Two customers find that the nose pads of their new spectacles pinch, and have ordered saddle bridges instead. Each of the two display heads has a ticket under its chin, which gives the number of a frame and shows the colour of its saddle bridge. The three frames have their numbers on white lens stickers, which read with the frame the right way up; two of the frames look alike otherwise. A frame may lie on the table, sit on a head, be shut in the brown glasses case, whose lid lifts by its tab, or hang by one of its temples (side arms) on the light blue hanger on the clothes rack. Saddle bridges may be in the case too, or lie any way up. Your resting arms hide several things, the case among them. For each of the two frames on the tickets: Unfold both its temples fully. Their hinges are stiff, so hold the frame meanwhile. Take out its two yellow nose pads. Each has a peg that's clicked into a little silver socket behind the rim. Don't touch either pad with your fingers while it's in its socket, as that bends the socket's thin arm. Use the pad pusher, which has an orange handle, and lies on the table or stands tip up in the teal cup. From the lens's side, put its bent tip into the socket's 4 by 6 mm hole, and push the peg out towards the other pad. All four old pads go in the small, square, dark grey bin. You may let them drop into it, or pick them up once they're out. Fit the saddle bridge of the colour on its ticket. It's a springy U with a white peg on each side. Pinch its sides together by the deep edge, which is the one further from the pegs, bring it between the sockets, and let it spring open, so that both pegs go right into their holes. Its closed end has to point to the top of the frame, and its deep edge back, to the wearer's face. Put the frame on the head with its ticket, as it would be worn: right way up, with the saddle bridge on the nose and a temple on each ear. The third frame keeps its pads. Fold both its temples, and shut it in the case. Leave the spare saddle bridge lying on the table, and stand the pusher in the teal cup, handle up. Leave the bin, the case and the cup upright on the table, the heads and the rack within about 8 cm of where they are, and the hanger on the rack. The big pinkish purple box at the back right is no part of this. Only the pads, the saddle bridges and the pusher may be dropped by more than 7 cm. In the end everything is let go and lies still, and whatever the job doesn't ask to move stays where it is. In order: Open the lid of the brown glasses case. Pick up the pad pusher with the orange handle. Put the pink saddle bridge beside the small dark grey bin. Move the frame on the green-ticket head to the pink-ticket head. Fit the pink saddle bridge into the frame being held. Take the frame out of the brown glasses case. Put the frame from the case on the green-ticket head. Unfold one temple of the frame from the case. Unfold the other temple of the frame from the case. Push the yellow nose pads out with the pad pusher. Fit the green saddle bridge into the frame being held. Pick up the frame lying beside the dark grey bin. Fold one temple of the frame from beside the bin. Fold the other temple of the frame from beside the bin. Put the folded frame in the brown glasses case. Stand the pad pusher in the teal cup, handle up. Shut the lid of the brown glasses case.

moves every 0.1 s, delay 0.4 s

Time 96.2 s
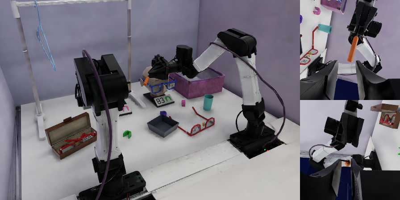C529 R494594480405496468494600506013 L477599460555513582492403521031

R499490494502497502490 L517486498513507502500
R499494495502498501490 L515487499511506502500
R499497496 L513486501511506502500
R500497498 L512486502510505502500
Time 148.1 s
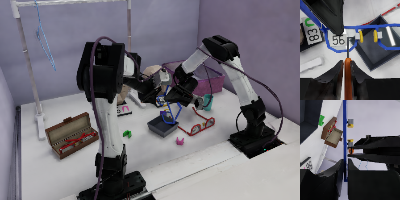C529 R515623466445521419518409464004 L505617461570560539518538409013

L503504491
L504505490497500500490
L504505489496501500490
L504506488495501500490
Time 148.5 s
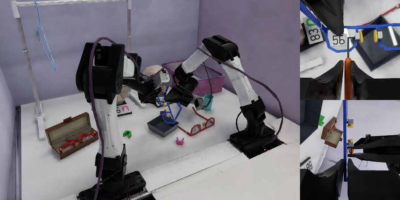C529 R515623466445521419518409464004 L505617461569560541518540410013

L504506489495501500490
L503506489495501500490
L503505491495501500490
L502504493495501500490
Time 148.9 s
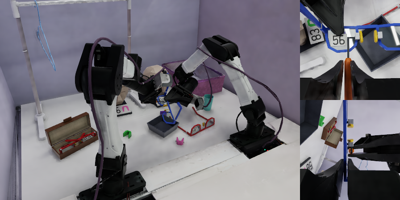C529 R515623466445521419518408464004 L506617461569559542519541411013

L502503496495501500490
L502502498495501500490
L501501500495501500490
L501500502495501500490
L500499504495501500490
L500499506496501499490
L501498507497501499490
L501497509
L501496508
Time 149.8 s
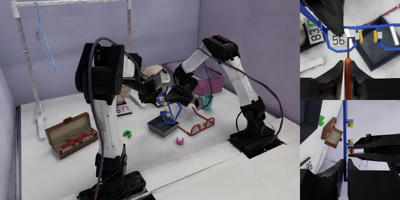C529 R515622466445521419518408464004 L506616461569560541518540410013

L501496507
L500497505
L500498505
L500498505
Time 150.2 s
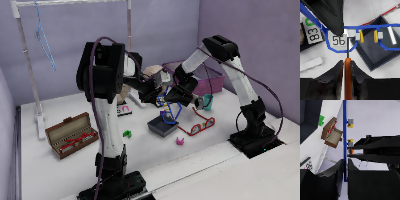C529 R515622466445521419518408464004 L506616462569561540518538409013

L501498505
L502499502
L502499500
hold
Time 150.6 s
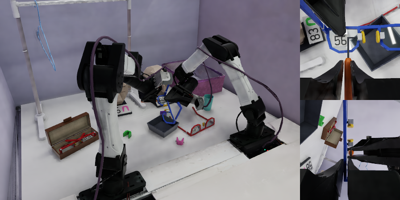C529 R515622466445521419518408464004 L505616463568561539519538409013

hold
hold
hold
hold
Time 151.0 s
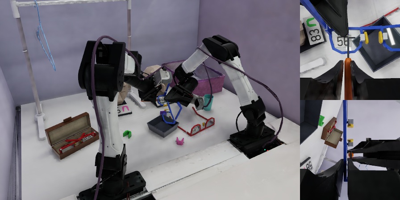C529 R515622466445521419518408464004 L506616463570561538518537409013

L500501499
L499502498
L499502498
L499502498
L500503496
L500503495
L500504494
L501504493
L501505492
L501504492
L501502493
L502500495
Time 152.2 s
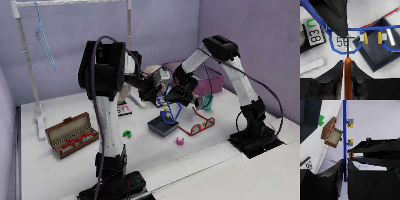C529 R515622466445521419518408464004 L506616463570561538518537409013

L502498495
L501498495
L501498495
L500498496
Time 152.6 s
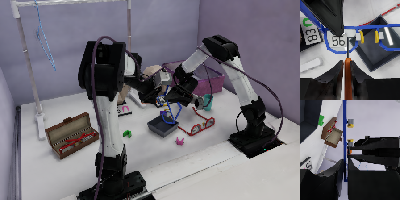C529 R515622466445521419518409464004 L506618462570561537518536408013

L500499498
hold
L500502500
L500502500
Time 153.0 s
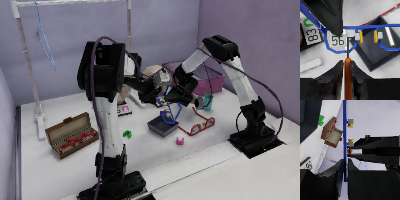C529 R515622466445521419518409464004 L506617461570560538518537409013

L500502500
L500502500
hold
hold
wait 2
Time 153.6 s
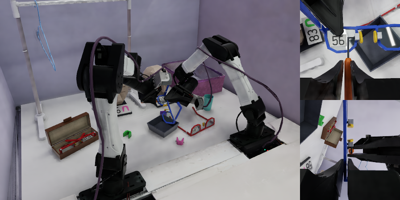C529 R515622466445521419518409464004 L506617461570560539518537409013

L501503500
L502504501
L502503501
L502503500
L501503500
L501503500
L501503500
